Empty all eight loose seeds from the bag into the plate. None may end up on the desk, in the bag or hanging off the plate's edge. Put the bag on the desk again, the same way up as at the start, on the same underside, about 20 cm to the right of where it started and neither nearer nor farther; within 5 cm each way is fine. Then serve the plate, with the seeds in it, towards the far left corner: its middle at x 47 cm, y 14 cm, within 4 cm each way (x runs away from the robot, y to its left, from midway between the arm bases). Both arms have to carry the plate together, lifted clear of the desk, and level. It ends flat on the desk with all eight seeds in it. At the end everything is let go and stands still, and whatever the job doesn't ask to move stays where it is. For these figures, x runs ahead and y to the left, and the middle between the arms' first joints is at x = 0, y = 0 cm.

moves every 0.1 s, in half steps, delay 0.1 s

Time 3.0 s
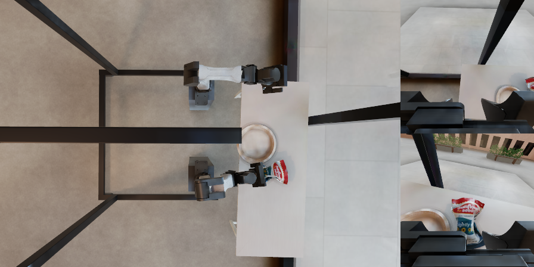C589 R596977195589544507514487402074 L598927312573568500501499400074

R475532499497500511500
R486516499497500506500
R496506498
R497504497
hold
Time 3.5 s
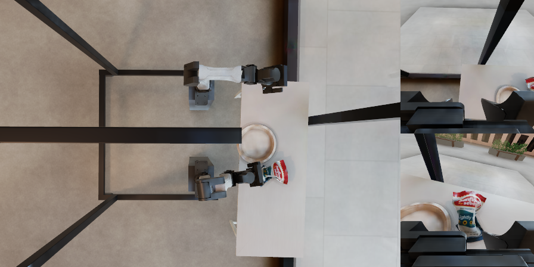C589 R592981195587549507516486402074 L598927312573568500501499400074

hold
hold
hold
R511500503
R522500507
R545500510501498499500
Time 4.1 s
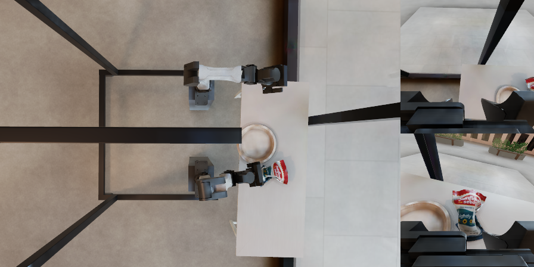C589 R592983195586550506516485402074 L598927312573568500501499400074

R570490514503496494500
R582488514503498492500
R576492511503498492500
R565500508502498493500
R555502506503498494500
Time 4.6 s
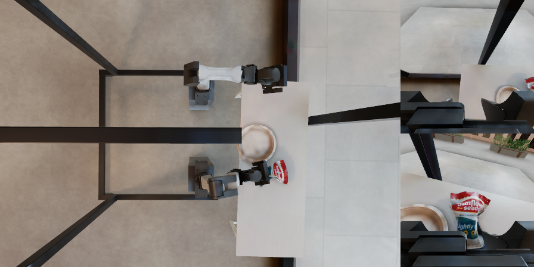C589 R600986196585552506516485402074 L598927312573568500501499400074

R548498505503498494500
R541498503503500492500
R537496504503498492500
R532500503503500494500
R532500503
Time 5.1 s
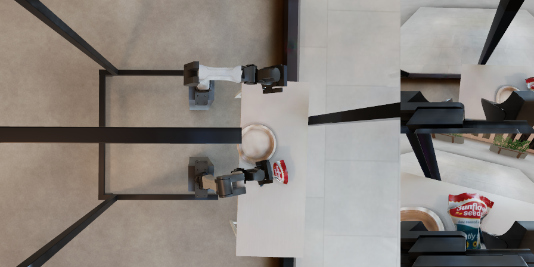C589 R605990197586551506516485402074 L598927312573568500501499400074

R532492503503500494500
R531494501503500494500
R531496501503500494500
R528496501503500494500
R525492501503500494500
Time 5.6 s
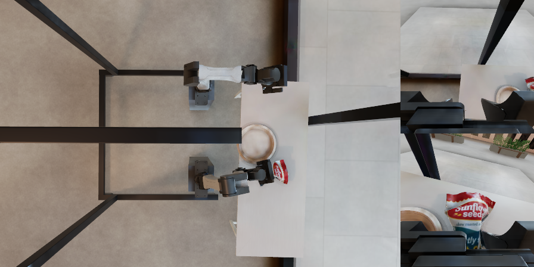C589 R607992197586551506516485402074 L598927312573568500501499400074

R523490501503500494500
R523490501504498496500
R523488501504498496500
R523488504503498494500
R517490503
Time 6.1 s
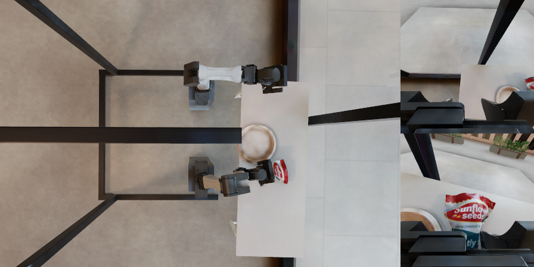C589 R608992197586550506516485402074 L598927312573568500501499400074

R507496502
R504498499
hold
hold
hold
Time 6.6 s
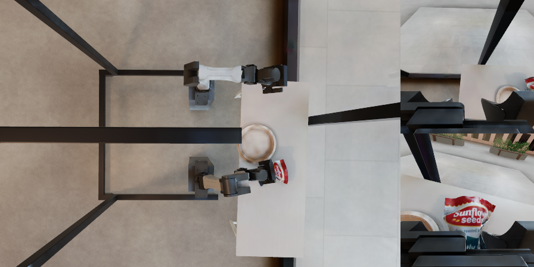C589 R610991197587549507517486402074 L598927312573568500501499400074

hold
R500498500500500500460
R500498500500500500460
R497502500501502501460
R494504500501502501460
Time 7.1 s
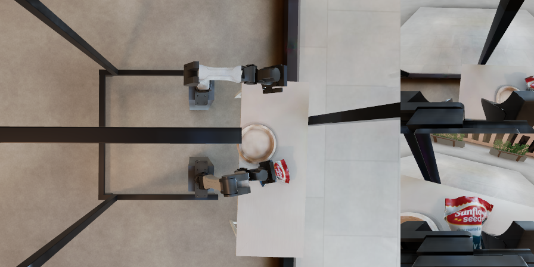C589 R611990198587548508517485403066 L598927312573568500501499400074

R494504500501502501460
R494504500501502501460
R494502500
R494500500
R494490500
R494480500
R494464503
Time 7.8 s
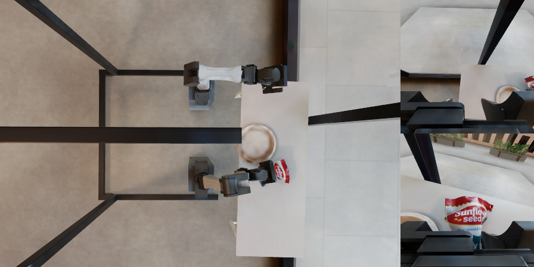C589 R610990197587549508517485403065 L598927312573568500501499400074

R496452504501500499460
R493434510501500499460
R491420517500500494460
R489400532500500489460
R477400543499500490460
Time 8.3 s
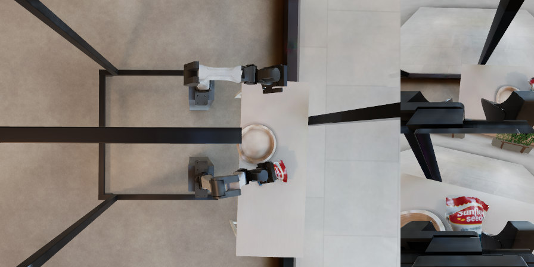C589 R605984198583556507518487402057 L598927312573568500501499400074

R468410548498502491460
R464418547499504490460
R478438532499506490490
R475452532499508490490
R462464538497508494490
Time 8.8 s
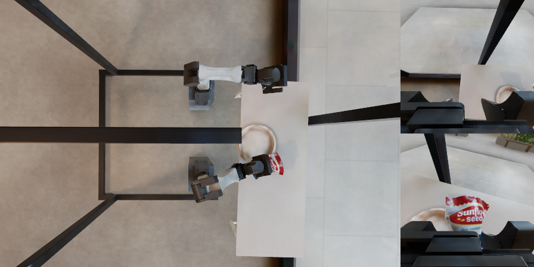C589 R596973208581558509521487403057 L598927312573568500501499400074

R462468538497506494490
R459470538499508493490
R453476538499508496490
R455480536499508496490
R455478539500510494490
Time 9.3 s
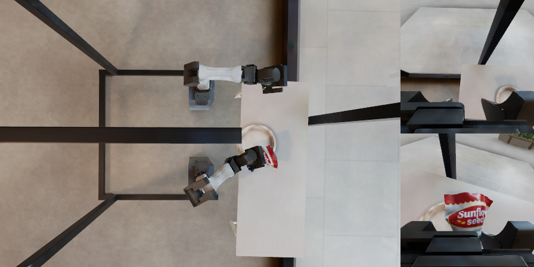C589 R585972219578562509523485404057 L598927312573568500501499400074

R452476542500510494490
R460472542502510493490
R466462548505512490490
R472456553509512489490
R475456556509510489490
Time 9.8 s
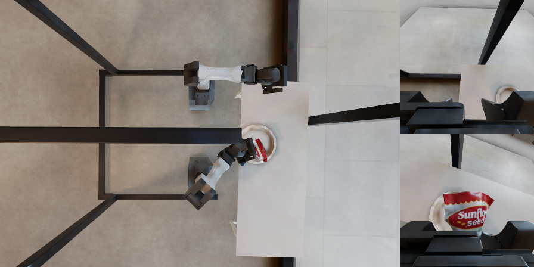C589 R571974226574567505524481405057 L598927312573568500501499400074

R491462541509510489490
R494470535507510490490
R492474532506508492490
R489476532505506493490
R493474531506504492490
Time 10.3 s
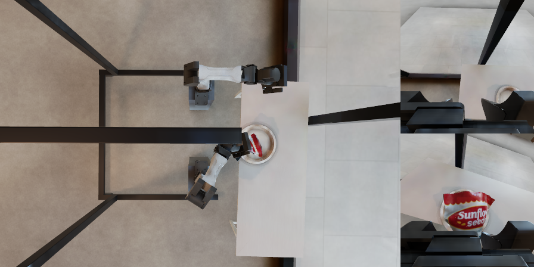C589 R565972233574568504522482404057 L598927312573568500501499400074

R497474530506504492490
R499476525505504490490
R500478524503504492490
R500478524503502492490
R499476525505502493490
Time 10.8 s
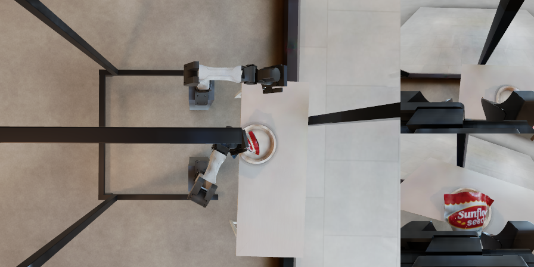C589 R562972236573568503520483404057 L598927312573568500501499400074

R500476524505502493490
R505476520503502492490
R509478516503500492490
R509478513503500492490
R509478513503500492490
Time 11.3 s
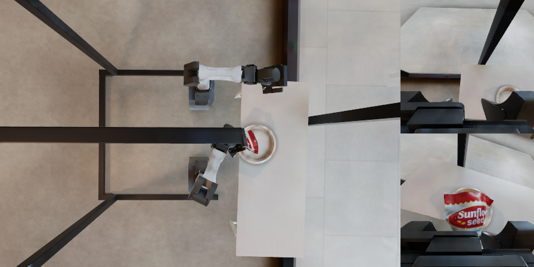C589 R560972237573568503520483403057 L598927312573568500501499400074

R509478513503500492490
R510480510502500493490
R505486506
R503492503
hold
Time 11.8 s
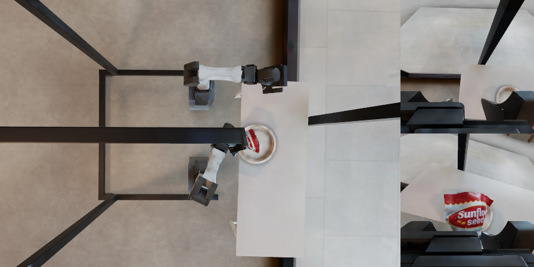C589 R562970239575566504519484403057 L598927312573568500501499400074

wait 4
R499500496497496503490
R500500492494492505490
R499498482484484512490
R497496473478476518490
R498494469474470522490
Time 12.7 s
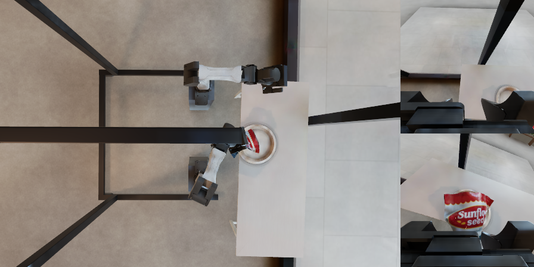C589 R561970237574568502523477405057 L598927312573568500501499400074

R498492469472466526490
R497494470471464527490
R497494470471464527490
R495496472472462529490
R498498472472462529490
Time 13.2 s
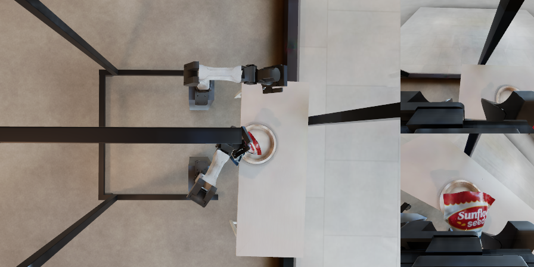C589 R561968229562578497543463418057 L598927312573568500501499400074

R505502476472460531490
R509506478473460533490
R514512479472460534490
R513516482470460536490
R516518485470460536490
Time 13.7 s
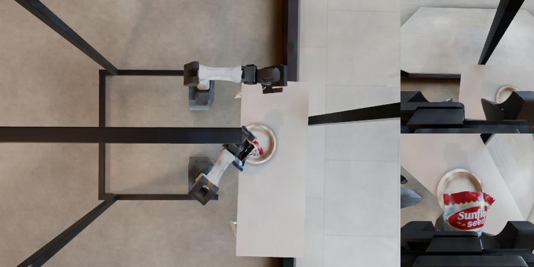C589 R563967223548587492565458437057 L598927312573568500501499400074

R519516488470462536490
R522516488470462533490
R522516491471462530490
R521514494469466529490
R520514495466470528490
